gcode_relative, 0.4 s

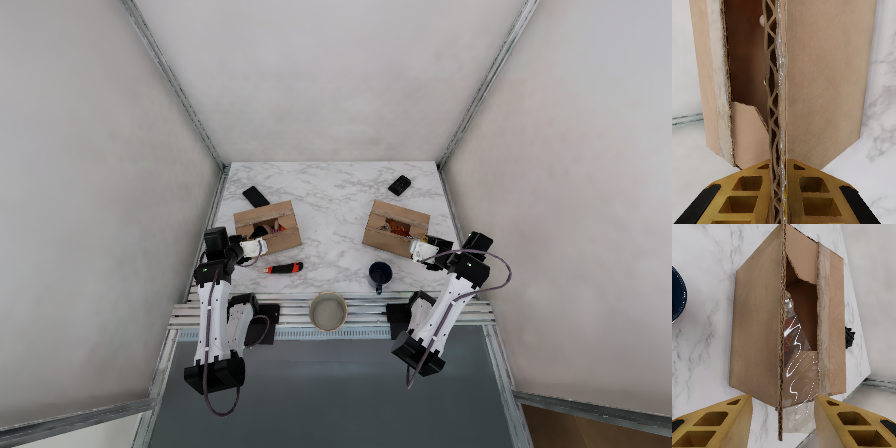R 176 -302 238, 67 30 -68, 74 -24 62, 35. L 220 314 182, 69 -6 -72, -71 -22 -67, 3. Camera -157 1 984, 49 -1 -87, -1 -100 1

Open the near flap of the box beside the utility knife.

T1 G91 G1 X38.7 Y-11.2 Z31.3 A-6.1 B4.4 C-10.1 S59.2
T2 G91 G1 X-0.5 Y1.8 Z-1.3 A0.5 B0.0 C0.0 S36.2
